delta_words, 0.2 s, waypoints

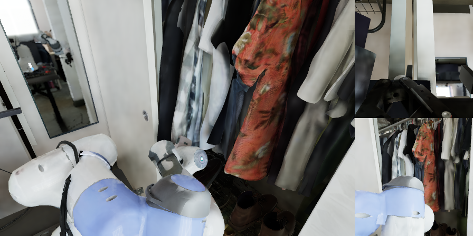R -80 720 786, -50 56 66, -80 -1 -60, 65. Camera 737, 0 54 84, 100 0 0

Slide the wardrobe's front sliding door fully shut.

R right 4 down 1 away 5 tipaway 1 open 1
